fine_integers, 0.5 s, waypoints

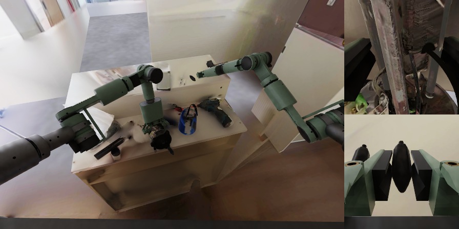R 892 -155 179, 69 38 -62, 47 -88 -1, 18. L 586 79 22, -25 -12 -96, 49 -87 -2, 58. Base. Head 0 48. Camera 105 0 709, 67 1 -74, 1 -100 0
89188,-15529,17881,-25646,-6393,-12410,1794,58625,7858,2214,29595,7705,-4284,5777,0,0,0,1,8381

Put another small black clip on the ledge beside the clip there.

88960,-15278,16824,-25646,-6393,-12410,3804,58654,7939,2200,29621,7637,-4216,1623,-13,-21,0,-1,8336
